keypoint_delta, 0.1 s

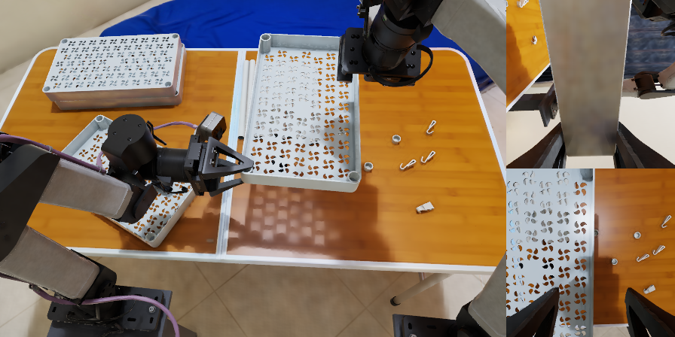R 161 432 410, 2 94 35, 99 2 -12, 56. L -37 511 290, 99 0 -10, 0 -100 -2, 35. Camera 704, -4 87 50, 100 5 0

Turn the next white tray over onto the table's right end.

R496510501507502494498500495 L500502501499535501499466498
